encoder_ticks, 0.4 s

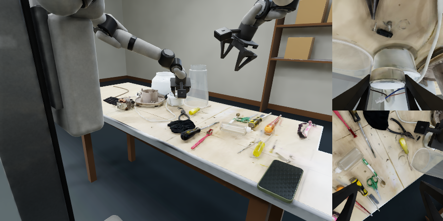R joints -49 57 -37 -84 -11 -59 -71, 475 -209 272, 6 42 -91, 37 84 41, 89. L joints -50 16 -69 -69 -61 13 -71, 564 102 73, 35 36 -87, -71 70 0, 46. Camera -205 -538 337, 68 65 -34, 69 -72 0
1487,2692,1632,1094,1920,1373,1245,89,1483,2225,1261,1265,1351,2192,1237,46

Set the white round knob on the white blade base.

1487,2692,1632,1094,1920,1373,1245,90,1483,2220,1276,1293,1345,2170,1251,35
